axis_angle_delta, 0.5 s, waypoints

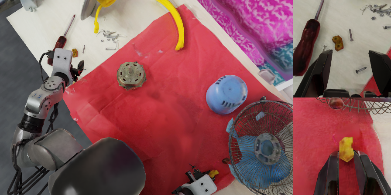R 240 -173 26, 84 -12 -52, -14 -99 0, 16. L 166 385 51, 65 45 -61, 56 -83 -2, 49. Camera 123 -13 949, 15 16 -98, 74 -67 0

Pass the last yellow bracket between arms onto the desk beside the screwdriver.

right position: 0.6 5.2 2.7; rotation: -0.11 -0.02 0.99 33.5; gripper: 0.0
left position: 0.0 -4.2 4.1; rotation: 0.05 -0.10 -0.99 25.6; gripper: 5.0
